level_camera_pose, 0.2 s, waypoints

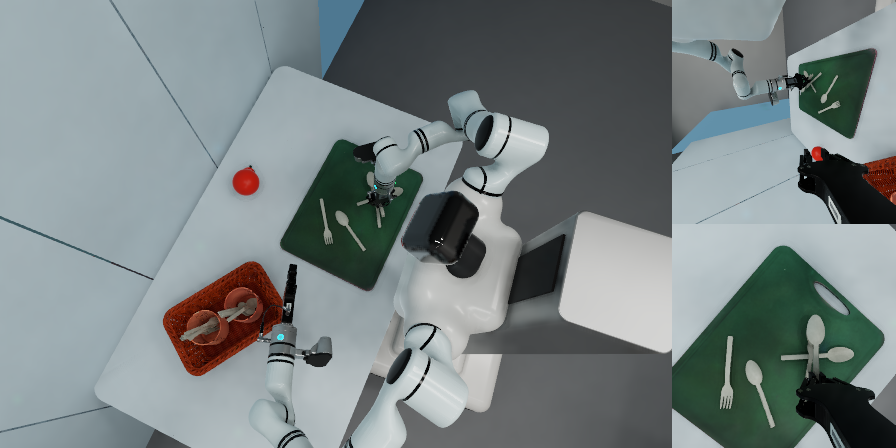R 134 1267 442, 2 100 -3, 97 -1 24, 9. L -108 1052 189, 4 30 95, -20 94 -29, 28. Camera 1312, 0 96 29, 100 0 0
R533817360502600497597499524009 L473763297504530595480594471028

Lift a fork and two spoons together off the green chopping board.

R535817362502600497598499518000
